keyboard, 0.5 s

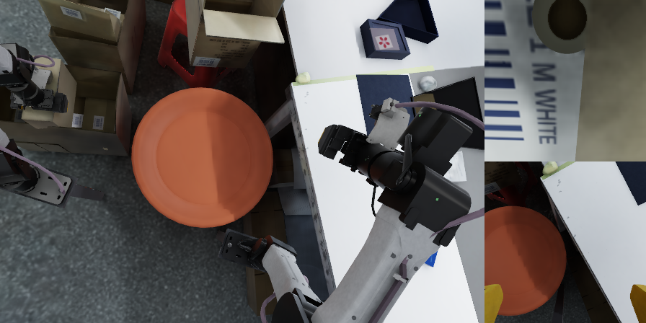R 341 499 132, 17 87 47, 95 -2 -31, 94. L -428 995 338, -4 100 1, 100 4 -1, 85. Camera 810, 22 96 18, 98 -22 0

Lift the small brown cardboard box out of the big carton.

R> a48 f47 s2 i3 q3 l8 L> d3 r61 x7
